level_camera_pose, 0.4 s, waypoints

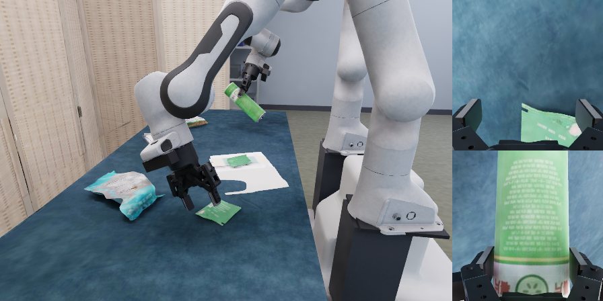R 67 305 1426, -39 80 -46, -5 -51 -86, 62. L -57 406 647, 39 89 -23, -75 45 48, 85. Camera 469, 0 38 93, 100 0 0
R517576606461580454495449414062 L486602412539589477425545548085

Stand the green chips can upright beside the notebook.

R516572592452566442530450418042 L484604412540589477426546549085
